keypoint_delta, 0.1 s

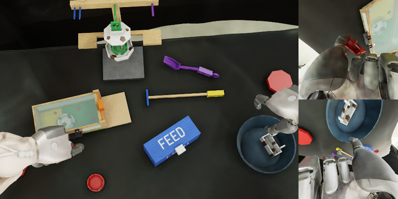R 322 946 268, -8 100 0, 26 2 -97, 51, tips -51 -68 201, -49 -130 201, -22 -78 97, -3 -80 91, 16 -86 80. L -242 975 182, -13 97 21, 87 1 49, 60, tips -51 63 198, -51 138 199, -25 79 98, -3 80 93, 15 86 83. Camera 1055, 0 95 32, 100 0 0

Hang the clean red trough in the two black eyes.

R464508541496500486483499509t503494499i503507499 L508491525501500488520501528i500500500
